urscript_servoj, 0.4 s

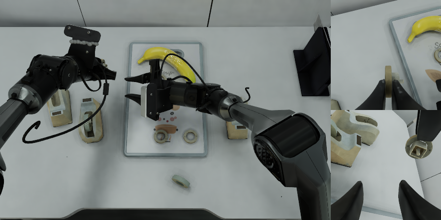R joints 32 131 -80 -65 -40 -4, 414 98 107, 32 88 -36, 75 0 66, 37. L joints -15 102 -71 -2 27 2, 443 178 162, 56 -17 -81, -28 -96 1, 6. Camera 5 1 875, 41 1 -91, 1 -100 0
servoj([0.5652, 2.2928, -1.3913, -1.1297, -0.6939, -0.0708]) # right
rq_move(161) # right
servoj([-0.2646, 1.7746, -1.2306, -0.0408, 0.4727, 0.0393]) # left
rq_move(239) # left

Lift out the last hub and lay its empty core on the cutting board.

servoj([0.5230, 2.4490, -1.6241, -1.0128, -0.9829, 0.2339]) # right
rq_move(163) # right
servoj([-0.2688, 1.7544, -1.2528, -0.0533, 0.4773, 0.0531]) # left
rq_move(255) # left
